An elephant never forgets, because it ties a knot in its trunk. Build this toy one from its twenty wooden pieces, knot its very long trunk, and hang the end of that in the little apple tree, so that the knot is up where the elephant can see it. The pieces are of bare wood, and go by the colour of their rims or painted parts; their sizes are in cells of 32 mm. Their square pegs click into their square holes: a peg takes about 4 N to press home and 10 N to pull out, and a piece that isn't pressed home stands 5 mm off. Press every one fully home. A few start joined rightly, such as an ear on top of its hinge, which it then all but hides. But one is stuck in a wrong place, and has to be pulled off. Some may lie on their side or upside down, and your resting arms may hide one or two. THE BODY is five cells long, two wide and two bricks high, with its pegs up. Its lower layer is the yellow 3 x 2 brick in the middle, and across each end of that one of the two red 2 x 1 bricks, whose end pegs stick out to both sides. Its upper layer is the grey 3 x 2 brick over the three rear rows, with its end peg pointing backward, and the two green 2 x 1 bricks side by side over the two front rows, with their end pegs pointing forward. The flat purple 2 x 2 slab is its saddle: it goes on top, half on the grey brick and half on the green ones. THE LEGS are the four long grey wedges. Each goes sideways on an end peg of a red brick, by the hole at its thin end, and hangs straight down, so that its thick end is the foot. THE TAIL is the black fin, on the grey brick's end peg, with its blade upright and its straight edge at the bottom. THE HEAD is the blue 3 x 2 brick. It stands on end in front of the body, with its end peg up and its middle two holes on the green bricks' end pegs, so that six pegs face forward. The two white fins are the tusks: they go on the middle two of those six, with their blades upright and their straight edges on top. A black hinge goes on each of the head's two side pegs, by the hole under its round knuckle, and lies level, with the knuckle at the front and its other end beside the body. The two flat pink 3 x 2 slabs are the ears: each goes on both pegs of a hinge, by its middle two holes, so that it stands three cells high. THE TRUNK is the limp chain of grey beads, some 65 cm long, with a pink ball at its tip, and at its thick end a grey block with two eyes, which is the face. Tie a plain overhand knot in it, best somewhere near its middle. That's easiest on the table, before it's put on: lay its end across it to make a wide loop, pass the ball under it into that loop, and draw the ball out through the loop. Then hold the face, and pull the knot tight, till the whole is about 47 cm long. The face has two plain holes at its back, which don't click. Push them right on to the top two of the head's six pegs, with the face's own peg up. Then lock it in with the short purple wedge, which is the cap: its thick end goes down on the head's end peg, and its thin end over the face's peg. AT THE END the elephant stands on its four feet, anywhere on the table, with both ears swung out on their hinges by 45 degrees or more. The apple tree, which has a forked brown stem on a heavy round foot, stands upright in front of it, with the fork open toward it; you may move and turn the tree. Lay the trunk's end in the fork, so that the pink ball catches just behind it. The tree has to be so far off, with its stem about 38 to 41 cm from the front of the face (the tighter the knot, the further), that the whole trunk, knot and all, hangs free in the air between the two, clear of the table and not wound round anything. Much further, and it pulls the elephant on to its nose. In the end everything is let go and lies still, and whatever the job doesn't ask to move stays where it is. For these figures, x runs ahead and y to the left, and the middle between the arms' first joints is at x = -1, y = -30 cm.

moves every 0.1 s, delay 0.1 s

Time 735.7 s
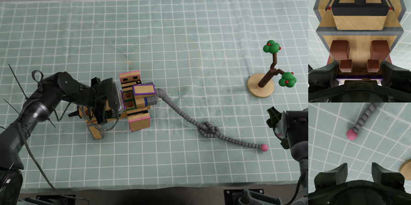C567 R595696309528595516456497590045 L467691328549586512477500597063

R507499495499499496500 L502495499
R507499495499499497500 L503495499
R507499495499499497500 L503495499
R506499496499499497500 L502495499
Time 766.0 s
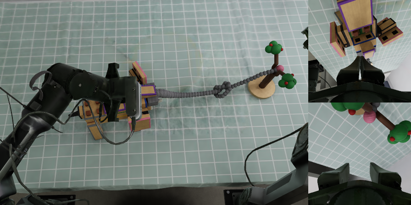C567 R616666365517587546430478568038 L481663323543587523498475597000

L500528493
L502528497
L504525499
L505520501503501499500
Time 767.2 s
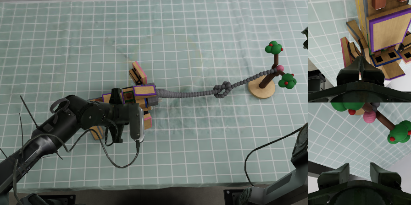C567 R616666365517587546430478568038 L481680315540588526496474596000

L521500480
L523500484
L523500487
L519499492
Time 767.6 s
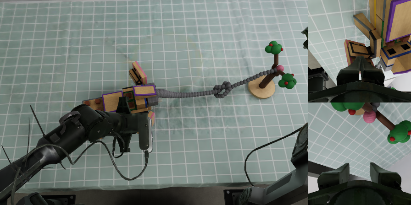C567 R616666365517587546430478568038 L486680309540588526496474596000

L516498497
L510494499
L506490500
L503480500
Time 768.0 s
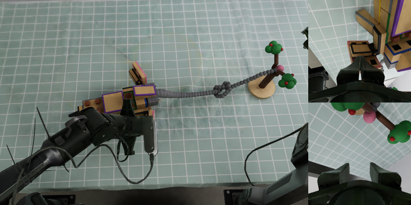C567 R616666365517587546430478568038 L489680308539588526495474596000

L500472499
L499471499
L500475500
L501485500
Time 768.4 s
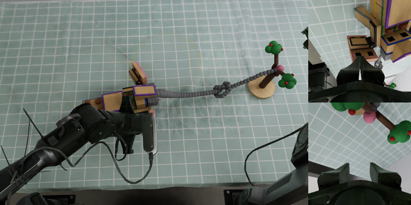C567 R616666365517587546430478568038 L488673307540588526496474596000

L501492501
L502495501
L502496502
L502496501
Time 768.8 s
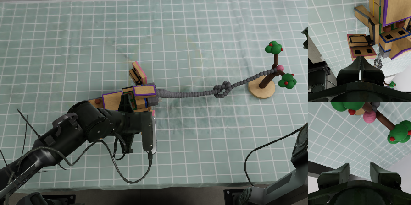C567 R616666365517587546430478568038 L488671307540588525496474596000

L502496501
L502496501
L502496502
L502496502
L502496501
L502496501
L502496501
L503496501
L503496501
L502496501
L502497501
L502497501
L502497501
L502497501
L502497501
L502497501
L502498501
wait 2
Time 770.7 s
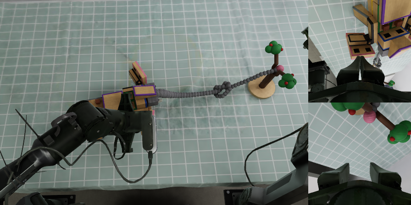C567 R616666365517587546430478568038 L488670307541588526496473596000

hold
L501495500
L501490500
L495482505500498499500
L489476509500495500500
L479478517501491499540
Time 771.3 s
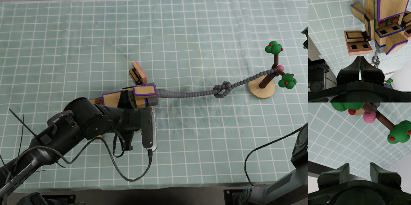C567 R616666365517587546430478568038 L488665309541587527495472596000

L472482523502488498540
L470487525503487498540
L469488525503486498529
L468488524503486498515
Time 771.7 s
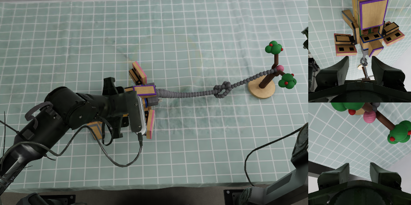C567 R616666365517587546430478568038 L480660316539586534483470594050

L465488525503485498505
L463488524504485498500
L462488522504485498500
L461488521504485498500
